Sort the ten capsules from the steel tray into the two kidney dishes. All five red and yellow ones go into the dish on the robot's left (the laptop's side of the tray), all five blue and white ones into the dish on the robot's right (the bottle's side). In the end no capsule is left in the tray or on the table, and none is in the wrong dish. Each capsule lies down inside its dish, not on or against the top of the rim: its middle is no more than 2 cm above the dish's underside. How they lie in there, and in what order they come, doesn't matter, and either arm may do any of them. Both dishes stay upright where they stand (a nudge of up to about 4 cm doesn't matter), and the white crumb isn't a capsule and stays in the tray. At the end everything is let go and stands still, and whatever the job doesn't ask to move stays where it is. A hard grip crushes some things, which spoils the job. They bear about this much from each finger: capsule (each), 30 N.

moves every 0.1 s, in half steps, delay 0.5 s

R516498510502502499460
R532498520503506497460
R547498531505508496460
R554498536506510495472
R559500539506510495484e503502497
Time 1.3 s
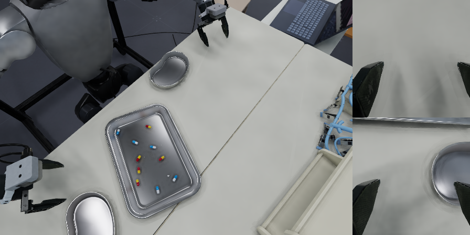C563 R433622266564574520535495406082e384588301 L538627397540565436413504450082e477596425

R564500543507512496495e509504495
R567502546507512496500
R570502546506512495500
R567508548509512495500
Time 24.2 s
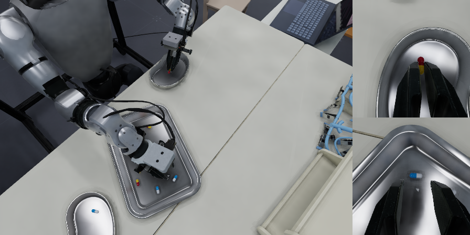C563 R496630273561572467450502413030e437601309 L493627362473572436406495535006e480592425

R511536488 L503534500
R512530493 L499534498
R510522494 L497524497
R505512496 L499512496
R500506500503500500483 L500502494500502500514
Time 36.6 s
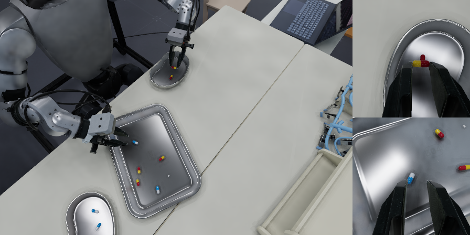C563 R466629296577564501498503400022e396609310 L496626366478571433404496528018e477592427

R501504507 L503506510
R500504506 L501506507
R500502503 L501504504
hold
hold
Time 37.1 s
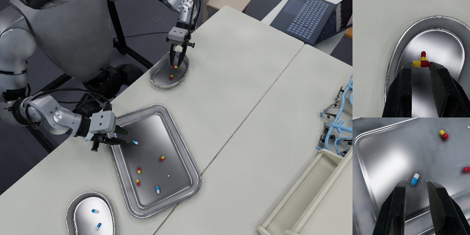C563 R466629297577564501499503400022e395610310 L497626366478571433404496528018e477592427

hold
hold
R510522497500502500500 L500522500
R520546493500506500500 L500544500
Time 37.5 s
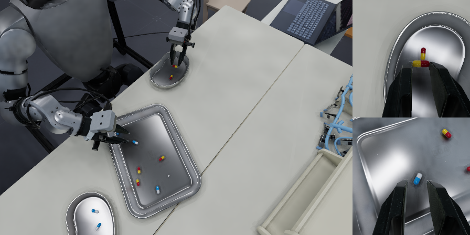C563 R466630298577564502499504400022e395610311 L497627368478572434404496527018e477591428

R520556493 L499552498
R516552494 L499548498
R507530496 L499528498
R504514499 L497514497
R500504500498500501485 L497502497498502501514
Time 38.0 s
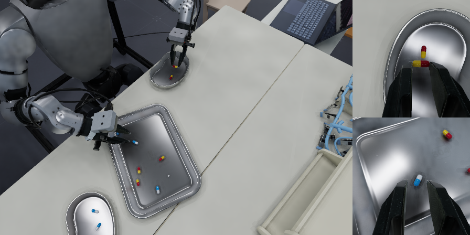C563 R467631298577563501498504400022e396611312 L497629368478573435404496527018e477592427

R500504500501500502485 L498500494498500501513
R498504501501500502494 L498500494498500501508
L498500494
L499498496
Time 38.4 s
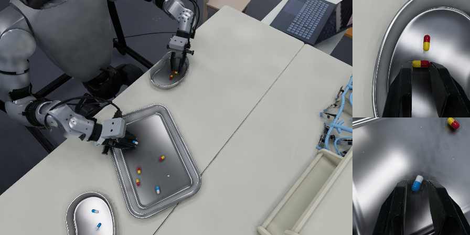C563 R470639297577564500496504400022e397612314 L497636368478573435404496527018e476595426

hold
R497486500 L499482498
R494470500 L499468498
R492450499 L500450500
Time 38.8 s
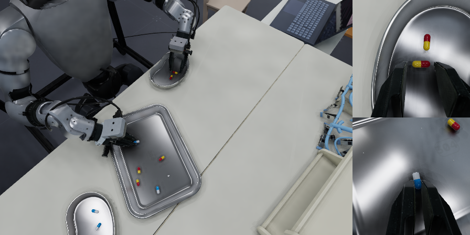C563 R470639297577563500497503400008e397612314 L497636368478573435404495527030e476596426

R493434501 L498444501
R496454501 L498460501
R497476503 L499480498
R500490500 L500494500
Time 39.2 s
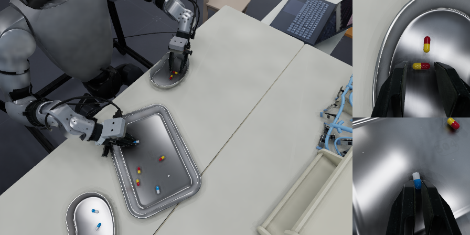C563 R470638297576565499496503400008e397612313 L497635368479573435404496527030e476595426

R503492500
R503492500
R503492500
R503492500
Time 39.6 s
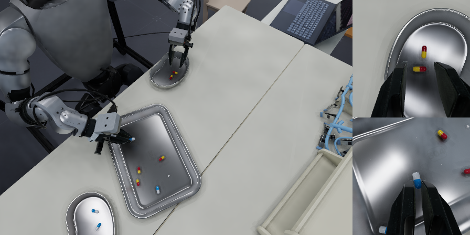C563 R468631297576565498495503400008e398611311 L497627368479573435404496527030e477592428

R502496499
hold
hold
hold
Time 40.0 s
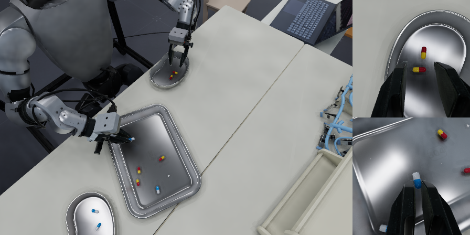C563 R468631297576565498495503400008e398611311 L497627368479573435404496527030e477592428

hold
R493496482500502503500 L491498474500498500490
R485494466500506503500 L483496446498496501490
R480494454501510504500 L475494427497496500494
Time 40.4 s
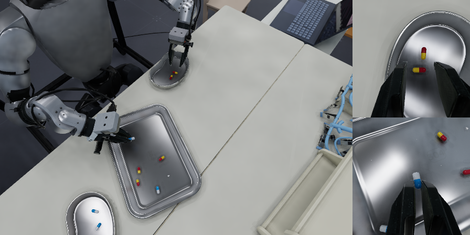C563 R468630297577564498496503400008e398611311 L497627368478572435404496527030e477591428

R480498454503510503500 L471500425
R479498453501510504500 L471502428500496503500
R480496451501510504500 L469504429
R480496451501510504500 L471506431501496504500
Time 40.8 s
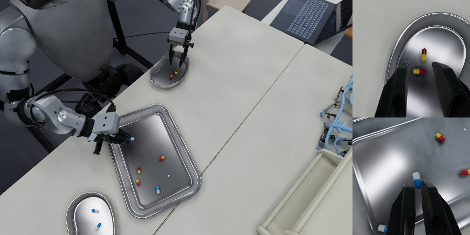C563 R468629295577564498495502400008e398610310 L497626365479572434404496526023e478592426

R480496451503510503500 L471506428500496503500
R479498450503510503500 L471506428500494503500
R479498450503510503500 L471506428
R480498449500512503500 L474506428502496499500
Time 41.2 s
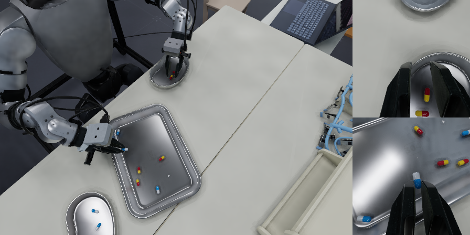C563 R465628288575566494491502400008e396608308 L494625353481571432403497524020e483596421

R479496447500512503500 L475506427502496499500
R478496446500512503500 L478506427500494497500
R478498446501512504500 L482504426499494496500
R478498446501512504500 L483504423499494496500
